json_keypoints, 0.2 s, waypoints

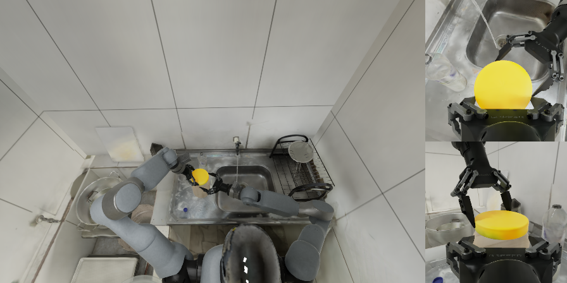R 465 157 177, 45 88 -18, 89 -46 0, 100. L 471 193 195, 13 -41 -90, -96 -29 0, 101. Camera -55 77 1184, 63 2 -77, 0 -100 -2
{"right": {"points": [410.9, 51.5, 198.1, 411.4, 184.1, 176.9, 518.5, 129.0, 177.1]}, "left": {"points": [455.7, 242.7, 303.0, 413.2, 176.0, 194.5, 528.7, 210.4, 195.0]}}

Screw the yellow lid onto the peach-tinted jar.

{"right": {"points": [412.1, 51.1, 198.1, 417.3, 181.2, 177.1, 514.8, 131.3, 177.4]}, "left": {"points": [467.8, 244.6, 302.4, 421.3, 184.7, 194.5, 529.6, 199.9, 194.8]}}
